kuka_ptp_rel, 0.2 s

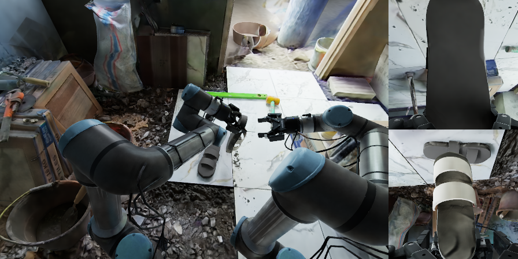R joints 55 -84 98 -55 -35 -144, 509 -186 326, 12 92 -37, -99 14 2, 88. L joints 59 -75 103 -157 -138 47, 522 -128 323, -2 -85 -53, 100 -6 6, 73. Camera -75 74 968, 65 3 -76, 8 -100 3

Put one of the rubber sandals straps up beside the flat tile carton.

R: PTP_REL {A1 -0.07, A2 -0.16, A3 0.10, A4 -0.13, A5 0.05, A6 0.12}
L: PTP_REL {A1 0.24, A2 0.53, A3 -0.13, A4 -0.36, A5 -1.20, A6 -0.36}
L: GRIP(57.6)
